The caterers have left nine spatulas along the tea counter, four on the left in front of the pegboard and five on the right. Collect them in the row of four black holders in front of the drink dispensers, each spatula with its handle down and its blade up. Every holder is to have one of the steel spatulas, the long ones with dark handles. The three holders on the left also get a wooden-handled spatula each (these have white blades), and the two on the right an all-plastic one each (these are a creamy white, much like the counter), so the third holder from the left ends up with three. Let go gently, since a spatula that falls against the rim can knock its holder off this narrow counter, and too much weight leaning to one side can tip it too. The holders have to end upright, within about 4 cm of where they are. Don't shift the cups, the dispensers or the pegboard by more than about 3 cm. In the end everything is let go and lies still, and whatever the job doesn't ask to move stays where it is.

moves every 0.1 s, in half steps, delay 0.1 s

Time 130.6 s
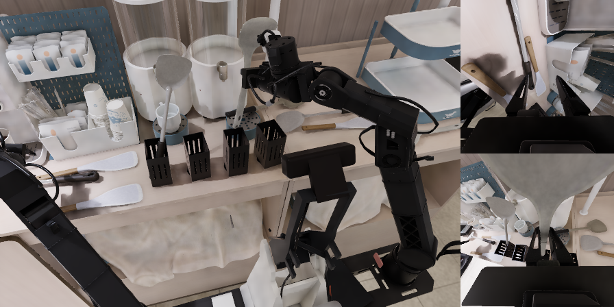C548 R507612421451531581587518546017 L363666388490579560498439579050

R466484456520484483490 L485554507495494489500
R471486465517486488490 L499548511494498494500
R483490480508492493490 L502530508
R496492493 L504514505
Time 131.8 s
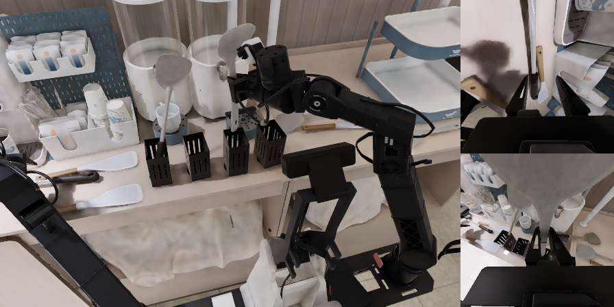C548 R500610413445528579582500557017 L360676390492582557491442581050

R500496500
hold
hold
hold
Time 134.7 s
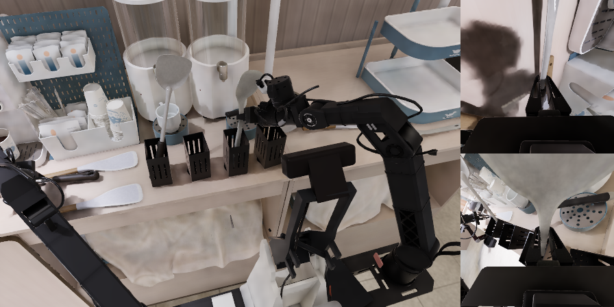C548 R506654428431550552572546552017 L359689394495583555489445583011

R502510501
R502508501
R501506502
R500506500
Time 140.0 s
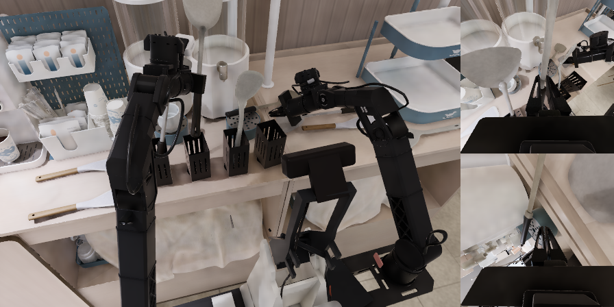C548 R533677457434563541546577455004 L479619423531548582594497466011

hold
hold
R489510504 L504506501501502504491
R480520508 L511512501503502510491
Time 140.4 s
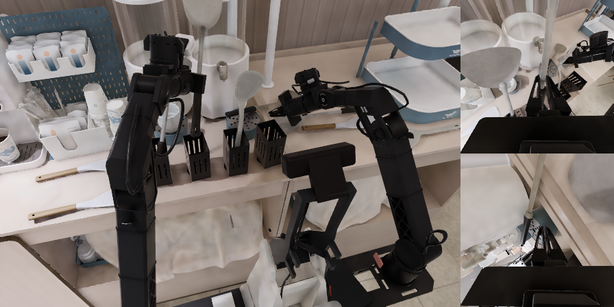C548 R533677457434563542545577455004 L479619423531548582594498466011

R468528506 L515522500502500514491
R461532502 L520528498502500514491
R460520498 L513544496500500508491
R462510493 L506556494497500505491
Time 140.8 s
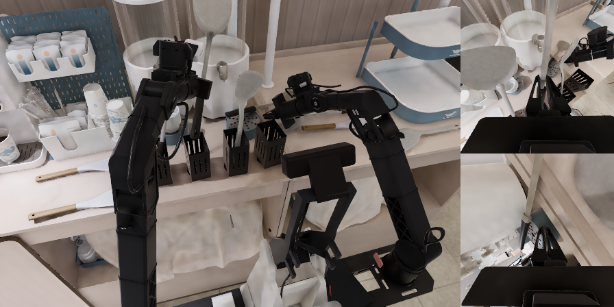C548 R528681458435563542545577454004 L482623424528548583593506465011

R468500491 L495572491490500501491
R470500492 L490576495487500498491
R475504493 L488576495488498495491
R481506491 L488572495489498497491
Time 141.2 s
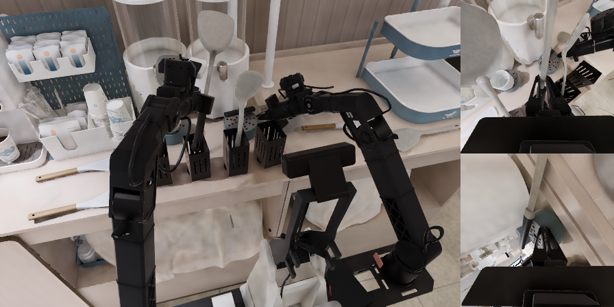C548 R522681458435563543545577455004 L482635423528552580593505464011

R506496498498506501500 L490568495489500497491
R528486504498510501500 L491562497491498497491
R552478520501520502500 L491558499491498497491
R565472535502530506500 L493558498491500497491
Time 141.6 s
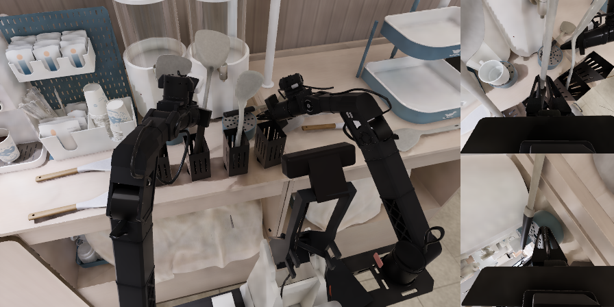C548 R524680458437563545542577452004 L480647422529556578593501464011

R568480546502536506507 L496550499491500497491
R567490549502540506507 L495546497491498499491
R554504548501536504514 L496538499493498498491
R543514545501530504511 L496534499493500498491
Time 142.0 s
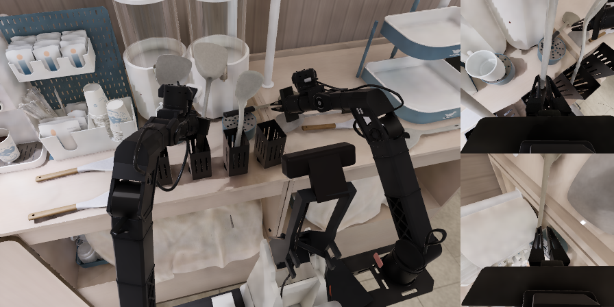C548 R537676468448559561525579444012 L479654421530559575593498464011

R522518539501522504516 L496532499493500498491
R512526534499516502511 L496532499494498500491
R504516520500506500506 L496526499494498500491
R502506508 L498518499
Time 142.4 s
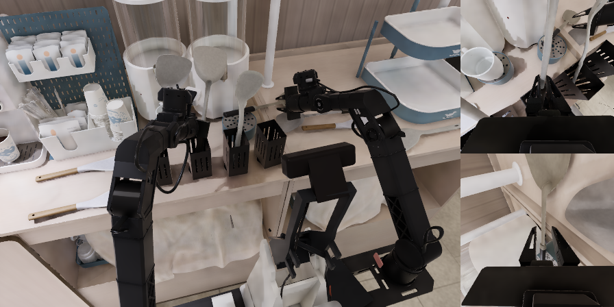C548 R541679474456558568515580441029 L479657422531559575593497463011

L498514499
L497514497
L497516497
L498514499
L498512499
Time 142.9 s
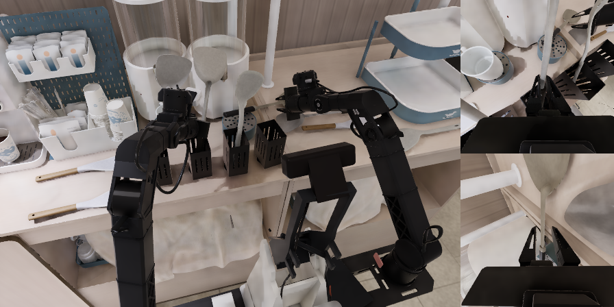C548 R541680475456559568515580441030 L479657422531559575593497464010

L498510499
L498508499
L498506499
L498504499
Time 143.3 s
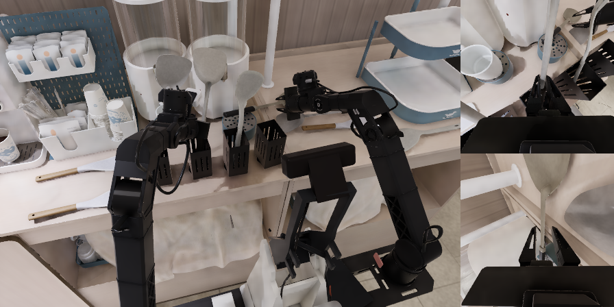C548 R542680475456559568515580441030 L479658422531559574593496464010

L498504499
hold
L498504499
L499504498
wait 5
R493510512499500502500
R487520527
R486532529
R485538526
R484528522
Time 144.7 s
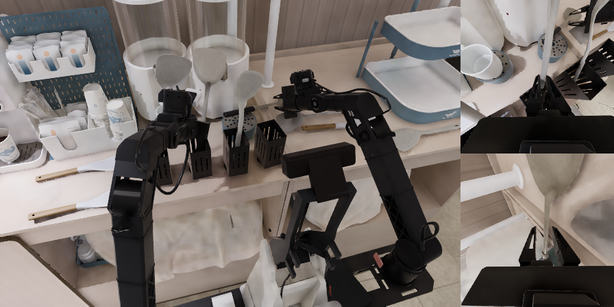C548 R540683480456558569514580442030 L479658421531560574593496464010

R485518519
R487512512
R490512509
R493508504498500501488
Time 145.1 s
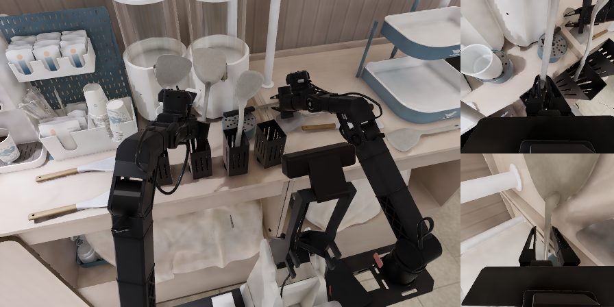C548 R538686484456558569514580442030 L479658421531560574593496464010

R496506499498500501488
R497506497498500501493
R497504497
R497502497
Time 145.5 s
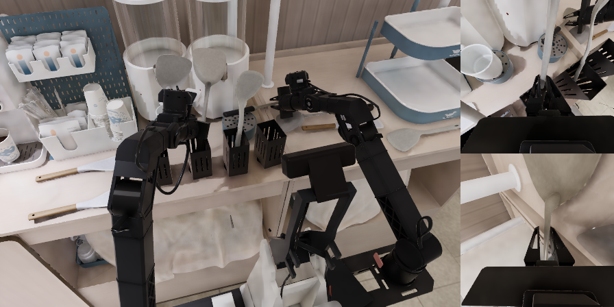C548 R537687484456558569514580442019 L479658421531560574593496464010

R497502497
R498502499499500502481
R497502497498500501481
R498500499500500500493
R498500499500500500493
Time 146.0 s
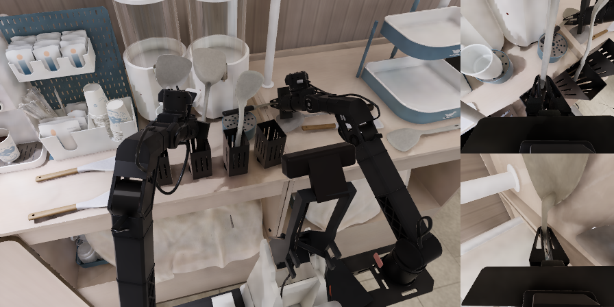C548 R537687484456558569514580441009 L479658421531560574593496464010

R499500498498500501493
hold
hold
hold
hold
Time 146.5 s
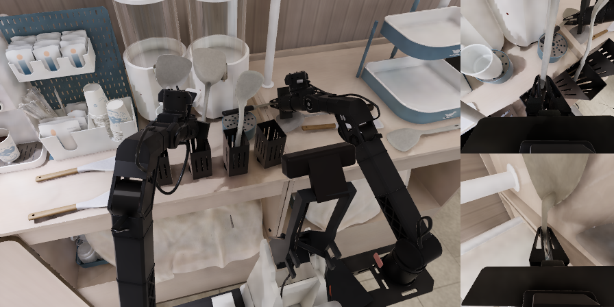C548 R537687484456558568514580441009 L479658421531560574593496464010

R508480500 L500502500500500500514
R518458497 L500500500500500500507
R549438496 L501498502500500500515
R577418498508500500493 L504478507508502498509
R607404488517500488493 L499466490508502498506
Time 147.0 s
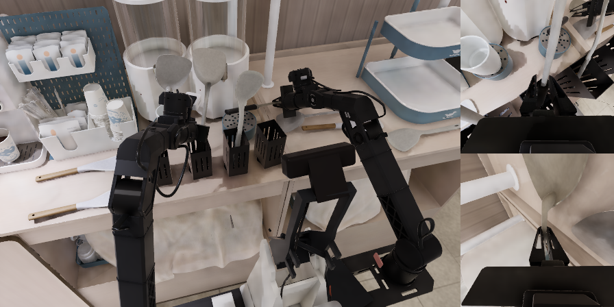C548 R541683481455561565515577438008 L478661421530563572594496465024

R618400476525500478493 L490456474506502498500
R615404459526512482493 L480448456503502503500
R611410447528524489493 L471446446500502506500
R599416426530532495493 L460464443493506517500
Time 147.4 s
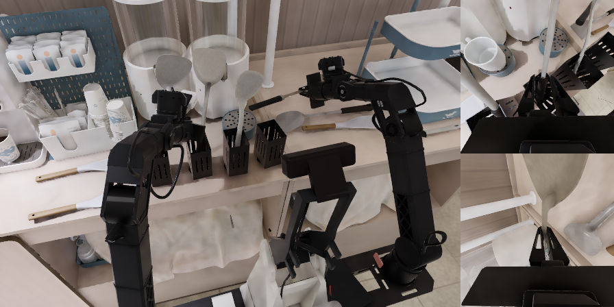C548 R563666476465555576521583449008 L475656415529563572593497464027

R586420411529536499493 L448478447485510526500
R563422391532534501493 L442488453482512529500
R544422378535528498493 L437490457481512533500
R515416370536518489493 L433494460481512533508
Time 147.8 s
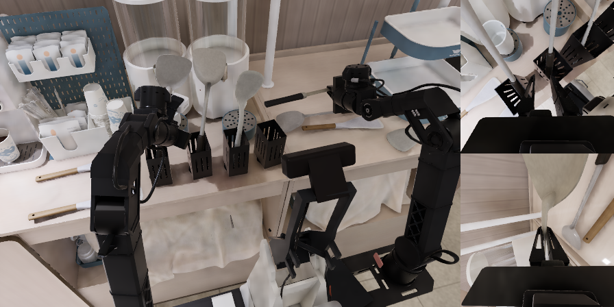C548 R579652458488539591512592462008 L465654403521576561589510456027

R499410375535514483493 L435496464480512531508
R470400388533502471493 L433504464478514530510
R453392401532496461493 L433506464477516528506
R438392419527488458493 L427506468475514528508
